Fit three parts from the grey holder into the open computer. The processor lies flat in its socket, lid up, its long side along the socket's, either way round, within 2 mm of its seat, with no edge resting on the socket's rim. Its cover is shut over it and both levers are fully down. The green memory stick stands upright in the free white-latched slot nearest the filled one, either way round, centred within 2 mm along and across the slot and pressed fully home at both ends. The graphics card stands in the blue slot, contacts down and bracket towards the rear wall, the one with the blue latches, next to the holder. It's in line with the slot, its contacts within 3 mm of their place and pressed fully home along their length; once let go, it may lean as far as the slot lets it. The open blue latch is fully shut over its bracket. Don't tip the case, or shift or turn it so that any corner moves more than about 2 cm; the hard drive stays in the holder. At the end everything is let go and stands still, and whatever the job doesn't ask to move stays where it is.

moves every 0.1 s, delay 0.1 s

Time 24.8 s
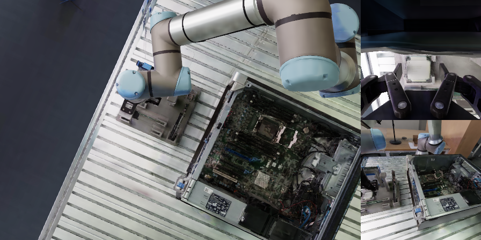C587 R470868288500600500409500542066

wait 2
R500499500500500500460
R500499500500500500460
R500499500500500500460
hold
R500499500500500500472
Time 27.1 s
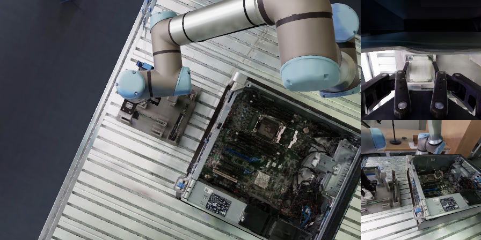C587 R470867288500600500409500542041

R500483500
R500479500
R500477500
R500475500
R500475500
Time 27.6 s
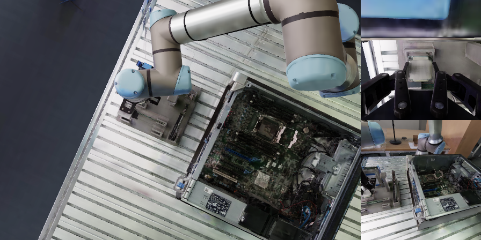C587 R470861288500600500409500542041

R500475500
R500478500
R502478499
R503477499
R504476498
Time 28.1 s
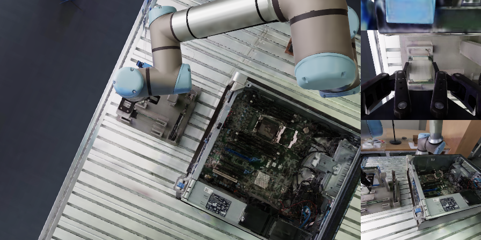C587 R470855288500600500409500542041

R504476498
R504475498
R505475498
R505475498
R505476498
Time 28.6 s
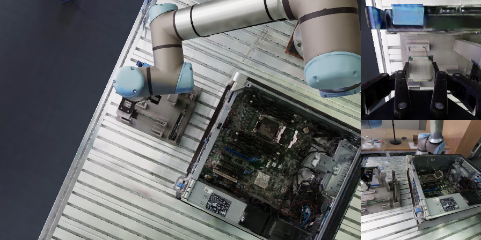C587 R471847288500600500409500542041

R508478497500499500490
R511480496500498500490
R514482495500497500490
R516483494500496500490
R518484494500496500490
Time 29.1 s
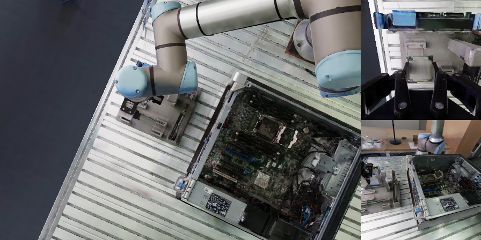C587 R473841287500600500408500540041

R519484494500496500490
R519484493500495500490
R518485494500496499490
R519487493500495499490
R520489493500496499490
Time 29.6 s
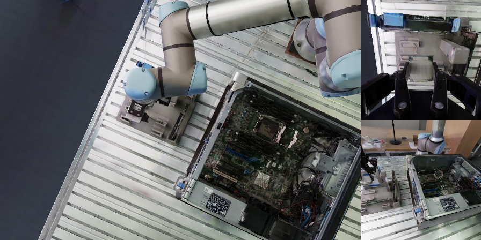C587 R479836285500600500407500536041

R522491492500495500490
R523492492500496500490
R523492492500495500490
R523492492500495500490
R523492492500495499490
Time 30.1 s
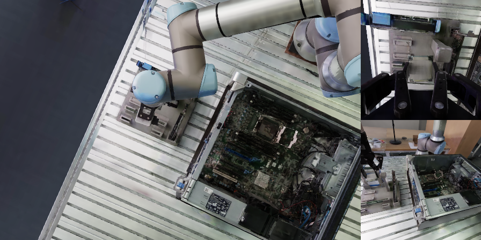C587 R485833282499600500405499532041

R523492492500496499490
R523493492500496499490
R523493492500496499490
R524493491500496500490
R524493491500495500490
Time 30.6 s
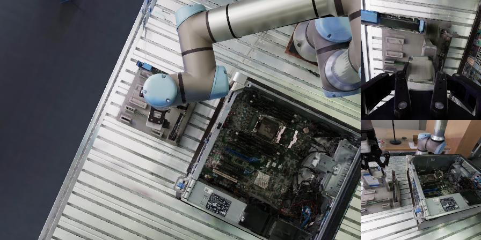C587 R491830280500600500404500528041

R524492491500495500490
R523492492500495500490
R523492492500495499490
R523493492500496499490
R523493492500496499490
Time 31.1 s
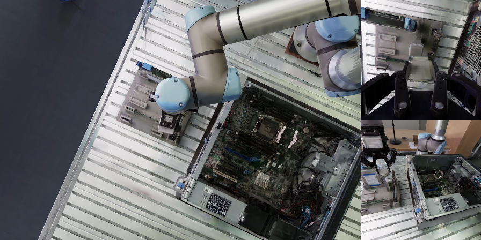C587 R498828277499600500403500523041

R523493492500496499490
R524493492500496500490
R524493492500495500490
R524493492500495500490
R524493492500495499490
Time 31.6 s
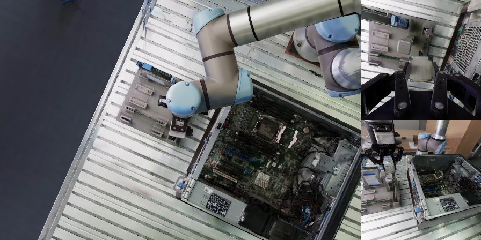C587 R504825275499600500402499518041

R523493492501495499490
R523493492501496499490
R523494493500495500490
R524494494500494500490
R525495494500493500490
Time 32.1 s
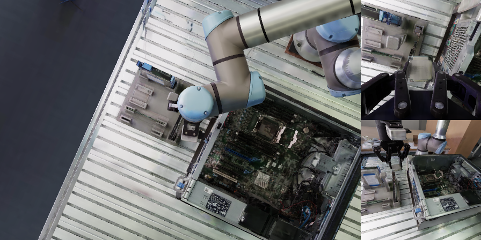C587 R512823272499600500401499513041

R525495494500492499490
R525496494500492499490
R525496495500492499490
R525496495500489500490
R526497496500485500490
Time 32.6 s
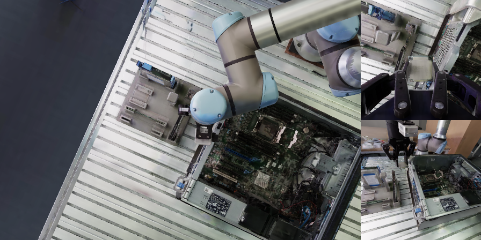C587 R518821271500600500400500505041

R526497496500482500490
R526498497501480500490
R526499497501479499490
R526500498501478499490
R526500498500478499490
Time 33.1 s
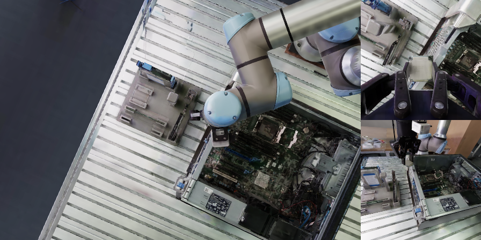C587 R525820270499600500401499486041

R526501499500478499490
R526501499500478500490
R520501499500483500490
R520501499500483500490
R521501500500482500490
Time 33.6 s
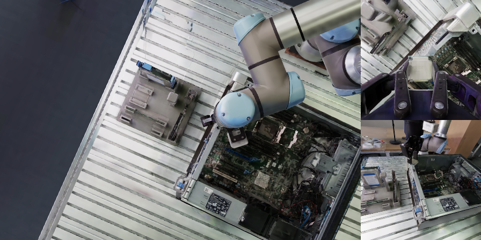C587 R532820269499600500406499465041

R523501500500481499490
R519501500500485499490
R520502500501484499490
R521502499501483500490
R522502499501481500490
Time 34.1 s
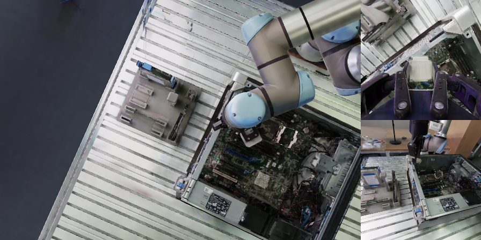C587 R538820269500600500414500449041

R524503499500479500490
R525504499500478500490
R525504499500478499490
R525506498500477499490
R525507498500477499490
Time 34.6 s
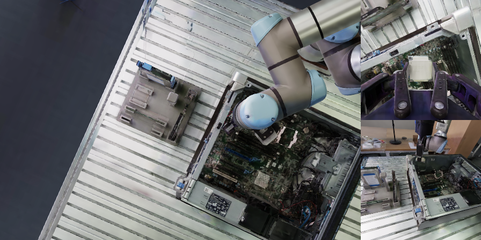C587 R545820268499600500427499432041

R523508498500478499490
R522510498500482500490
R521512497500487500490
R521513497500491500490
R521514497500493500490
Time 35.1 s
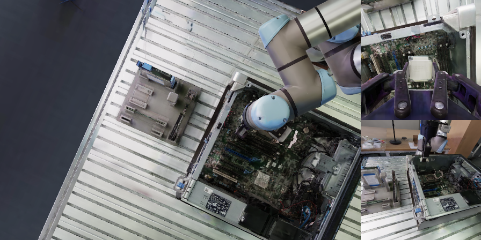C587 R551823268500600499441499419041

R521515497501494500490
R521515496501495500490
R521515496501495500490
R519514497500496500490
R518515497500496499490
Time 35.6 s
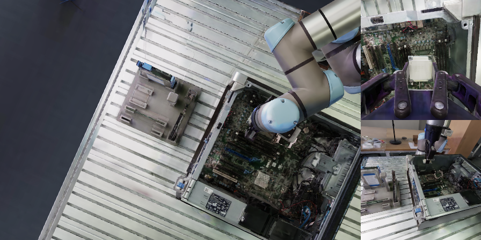C587 R558827266499600500446500416041

R517516497500496499490
R517517496500496499490
R517518496500496500490
R517519496500496500490
R517519496500496500490
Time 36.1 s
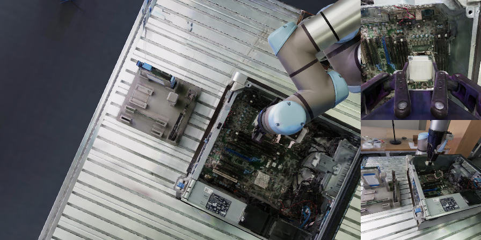C587 R562832265500600500450500414041

R517520496500496500490
R517519496500497500490
R516520496500497500490
R515521496501497499490
R514522497501497499490
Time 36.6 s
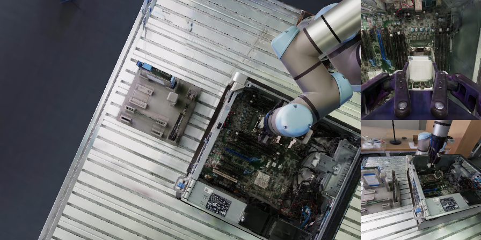C587 R567837264499600499453499412041

R513523497501496499490
R513523497500496500490
R513523497500496500490
R512521498500497500490
R511522498
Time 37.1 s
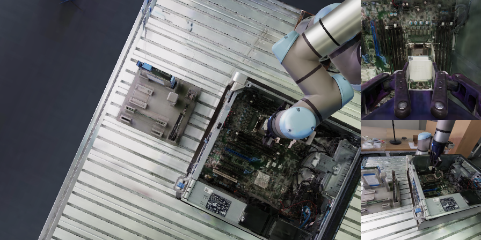C587 R570843263499600499456499410041

R509522499
R507522499
R506520500
R505519500
R504518500
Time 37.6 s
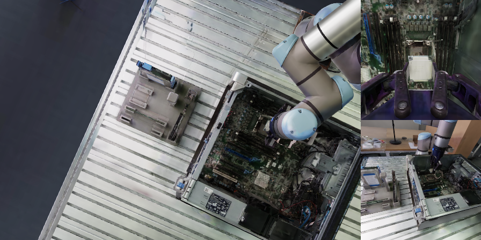C587 R573849262499600499457499410041

R503517500
R502516500
R502514501
R502513501
R502511501
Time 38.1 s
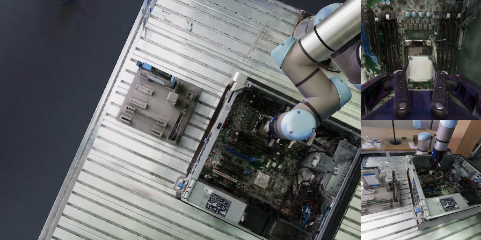C587 R573854262499600499457499410041

R501510501
R501509501
R501509501
R501509501
R501508501
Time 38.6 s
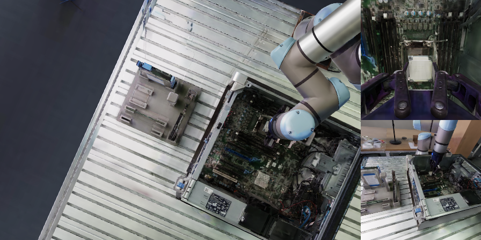C587 R573856262499600499457499410041

R501507501
R501507501
R501506501
R501506501
R501506501
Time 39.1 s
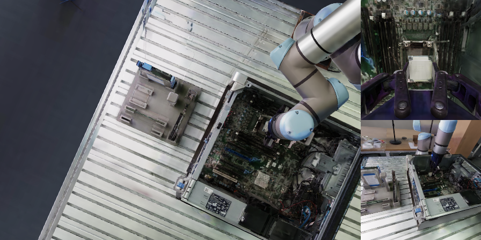C587 R573858262499600499457499410041

R501506501
R501506501
R501506501
R501506501
R501505501
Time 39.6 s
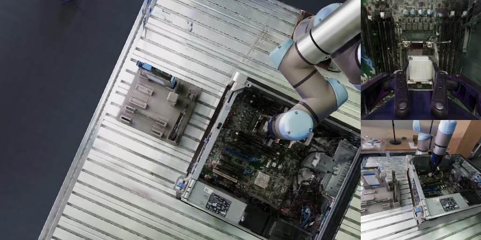C587 R573859262499600499457499410041

R501505501
R501505501
R501504501
R501503501
R501502501
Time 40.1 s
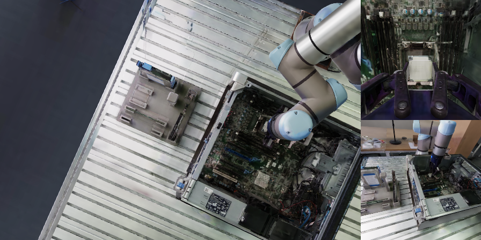C587 R573860262499600499457499410041

R501502501
R501501501
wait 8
R499501499
R498502499499500499490
R498502498498500499490
R497503498
R497503498497500499490
R497503498
